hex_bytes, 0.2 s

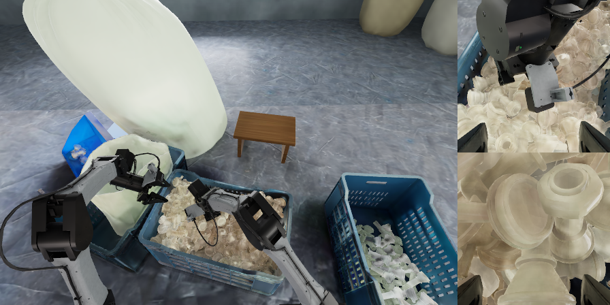R -105 915 485, -12 91 39, -43 -40 81, 68. L -247 712 441, 79 62 4, 6 -1 -100, 64. Camera 1156, -1 74 67, 100 1 0

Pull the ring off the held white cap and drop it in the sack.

7FE7FC8048037FF80DB5180080080080080080059E
